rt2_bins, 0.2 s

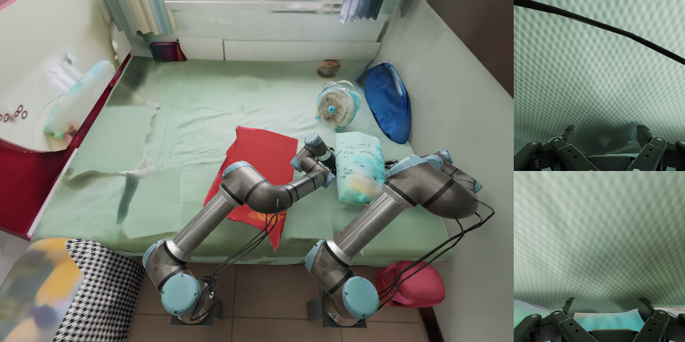R 615 -609 32, 14 67 -73, -98 20 0, 88. L 644 -399 27, -7 -62 -78, 100 -10 -1, 88. Camera -96 39 1116, 56 1 -83, 1 -100 0

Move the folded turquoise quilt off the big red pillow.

0 127 119 129 121 129 128 0 129 137 128 133 127 129 0
